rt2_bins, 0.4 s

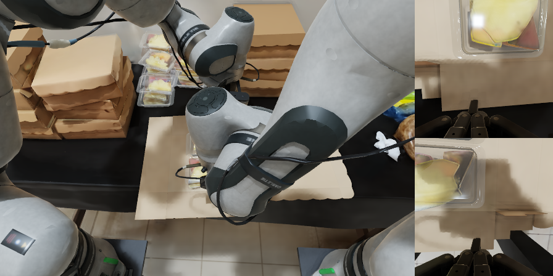R 195 -27 75, 0 -14 -99, 9 -99 14, 0. L 494 5 67, 5 13 -99, -5 99 13, 0. Camera -101 -5 724, 59 5 -81, 5 -100 -3

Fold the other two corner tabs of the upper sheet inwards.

0 119 159 126 133 137 128 254 132 166 128 143 115 124 255
